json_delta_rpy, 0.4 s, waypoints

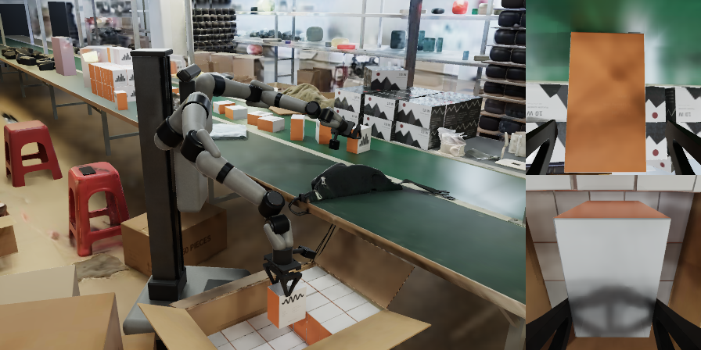R 383 -541 325, -1 -2 -100, 63 -78 1, 61. L 633 381 543, 54 62 -57, -76 65 -1, 88. Camera 455 -1688 1092, -10 93 -34, 99 11 0

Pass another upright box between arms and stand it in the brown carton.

{"right": {"position": {"x": -3.4, "y": 1.2, "z": -58.3}, "rotation": {"roll": 0.2, "pitch": 0.3, "yaw": 0.0}, "grip": 0.23}, "left": {"position": {"x": 16.8, "y": 12.2, "z": -18.7}, "rotation": {"roll": 0.0, "pitch": 0.3, "yaw": -1.7}, "grip": 1.00}}
